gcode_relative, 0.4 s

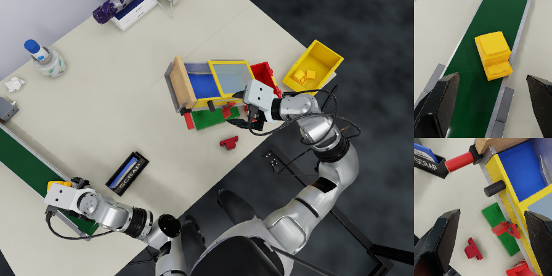R 283 -224 244, 67 52 -53, 63 -78 4, 61. L 397 248 110, 68 48 -55, 57 -82 0, 61. Camera 136 -33 823, 21 -16 -96, -60 -80 0

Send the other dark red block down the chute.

T1 G91 G1 X-28.9 Y-8.2 Z-37.7 A-1.8 B4.6 C5.4 S61.6
T2 G91 G1 X0.0 Y0.0 Z0.0 A0.0 B0.0 C0.0 S61.7
